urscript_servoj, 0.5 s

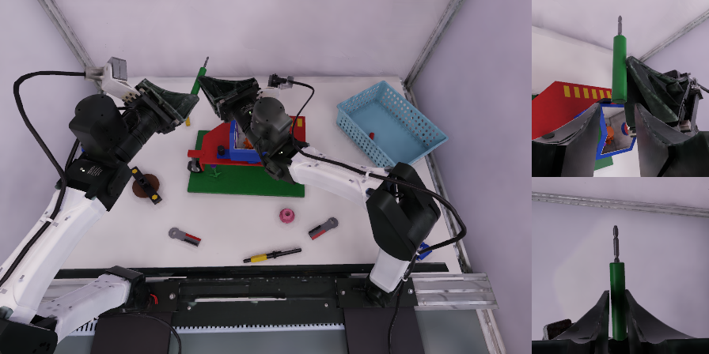R joints 46 105 75 40 14 85, 400 103 354, 84 52 18, 17 5 -98, 13. L joints -18 64 56 3 8 -43, 353 143 352, 90 -44 -6, -28 -67 69, 29. Camera -89 -10 837, 47 -2 -88, -2 -100 1
servoj([0.8102, 1.8360, 1.3095, 0.7000, 0.2516, 1.4792]) # right
rq_move(216) # right
servoj([-0.3067, 1.1117, 0.9829, 0.0547, 0.1408, -0.7514]) # left
rq_move(167) # left

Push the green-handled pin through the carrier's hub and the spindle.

servoj([0.8134, 1.8335, 1.3124, 0.7032, 0.2626, 1.4784]) # right
rq_move(255) # right
servoj([-0.3054, 1.1730, 1.0259, 0.1029, 0.1418, -0.7395]) # left
rq_move(170) # left
